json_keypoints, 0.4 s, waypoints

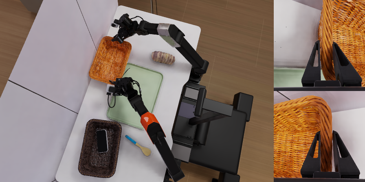R 583 -329 79, 71 25 -66, -2 -93 -38, 16. L 511 -51 84, 82 -25 -52, 2 -89 45, 17. Camera 282 225 1260, 5 -23 -97, -96 -29 2
{"right": {"points": [497.4, -359.0, 158.1, 583.1, -312.0, 86.1, 582.3, -345.8, 72.4]}, "left": {"points": [412.7, -22.1, 146.3, 511.0, -68.1, 91.8, 510.3, -34.9, 75.2]}}

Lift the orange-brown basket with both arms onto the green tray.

{"right": {"points": [498.1, -358.1, 192.3, 583.4, -318.0, 117.4, 583.1, -336.5, 109.8]}, "left": {"points": [413.7, -22.5, 180.1, 511.8, -60.8, 121.7, 511.4, -42.9, 112.7]}}
